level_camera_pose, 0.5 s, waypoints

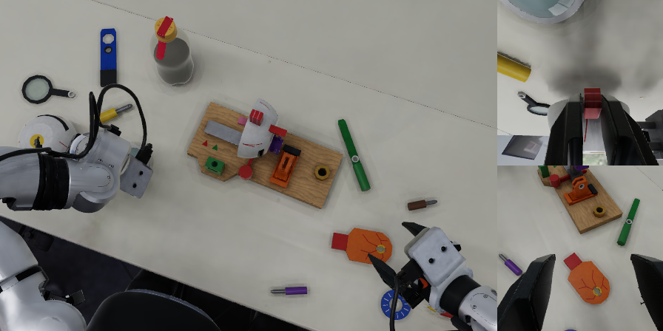R 188 810 108, -54 57 61, 75 1 66, 57. L -254 893 251, -43 88 22, -41 3 -91, 12. Camera 941, 0 97 26, 100 0 0
R547702277446557561575501566057 L437723313457588522459503409012

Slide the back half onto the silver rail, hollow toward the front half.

L449708313516588545440545434000
